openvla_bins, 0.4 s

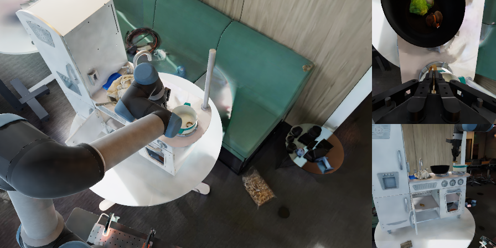R -94 -72 1147, 13 32 94, 53 -82 21, 2. Camera 1535, 0 -52 -85

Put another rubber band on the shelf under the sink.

48 148 107 170 137 171 1
